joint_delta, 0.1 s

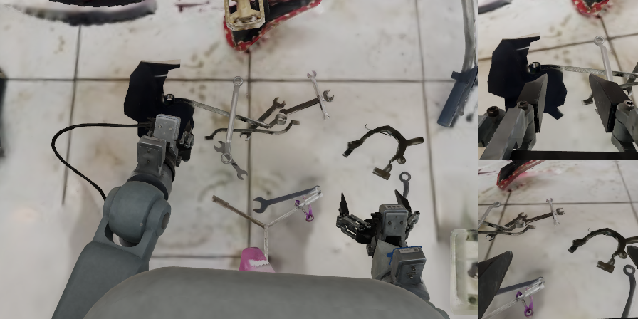R joints -113 74 28 122 12 -14 3, 310 -218 233, 82 9 -57, 12 -99 1, 101. L joints 83 -78 -18 -110 -12 38 -11, 438 162 192, 74 -7 -67, -12 -99 -2, 39. Camera 103 15 1196, 25 2 -97, 7 -100 0

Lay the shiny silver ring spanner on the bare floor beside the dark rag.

L429438541582508538460497
